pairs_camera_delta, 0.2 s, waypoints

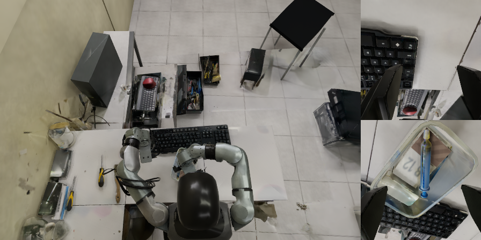R 22 213 966, 3 40 92, -91 38 -14, 81. L -172 136 1024, -11 39 92, -98 12 -16, 59. Camera 1096, -2 -40 -91

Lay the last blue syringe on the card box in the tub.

R: position x=-2 y=-1 z=-4 rotation rx=-0.3 ry=-0.5 rz=+0.0 grip=+1 | L: position x=+0 y=+0 z=+0 rotation rx=+0.0 ry=-0.1 rz=+0.0 grip=-1
